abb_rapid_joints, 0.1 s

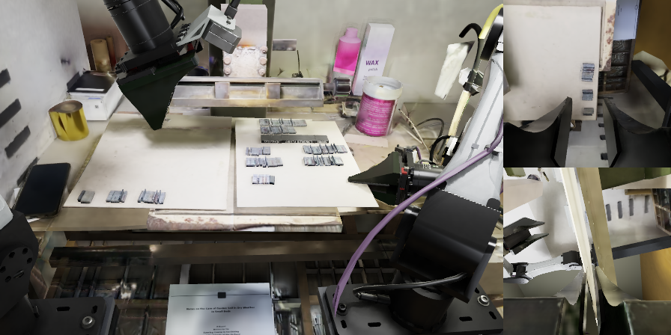R joints -40 145 68 -81 -71 -57, 251 -242 10, 38 92 -13, -22 -4 -97, 8. L joints -28 86 75 -71 21 64, 230 74 157, -5 -38 -92, -100 7 2, 34. Camera -246 2 416, 80 -10 -60, -9 -100 4
T_ROB_R: MoveAbsJ [-39.8,144.5,68.4,-80.5,-71.5,-57.2], vmax, fine, tool0;
T_ROB_R: g_MoveTo 7.7;
T_ROB_L: MoveAbsJ [-27.8,86.3,75.4,-70.6,20.7,64.5], vmax, fine, tool0;
T_ROB_L: g_MoveTo 33.9;

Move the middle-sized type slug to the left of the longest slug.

T_ROB_R: MoveAbsJ [-38.4,144.4,69.3,-78.0,-76.5,-54.9], vmax, fine, tool0;
T_ROB_R: g_MoveTo 0.0;
T_ROB_L: MoveAbsJ [-26.3,83.2,73.7,-72.7,20.0,66.7], vmax, fine, tool0;
T_ROB_L: g_MoveTo 32.5;
